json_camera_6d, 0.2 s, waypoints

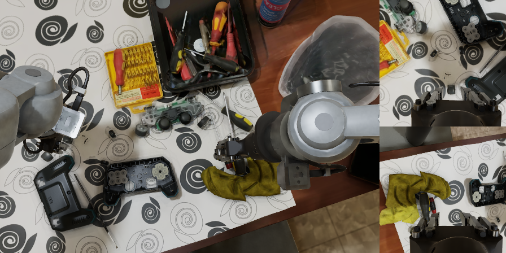R 70 54 899, -34 18 92, -94 4 -35, 42. L -244 22 961, 0 20 98, -32 93 -19, 36. Camera 999, 0 -20 -98
{"right": {"position": [0.070, 0.054, 0.899], "rotation": [0.101, 0.983, -0.152, -0.935, 0.042, -0.351], "gripper": 0.042}, "left": {"position": [-0.244, 0.022, 0.961], "rotation": [0.946, 0.318, -0.059, -0.323, 0.928, -0.187], "gripper": 0.036}}

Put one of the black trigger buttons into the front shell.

{"right": {"position": [0.069, 0.054, 0.899], "rotation": [0.102, 0.983, -0.151, -0.935, 0.042, -0.352], "gripper": 0.043}, "left": {"position": [-0.249, 0.021, 0.973], "rotation": [0.943, 0.326, -0.068, -0.333, 0.925, -0.184], "gripper": 0.035}}
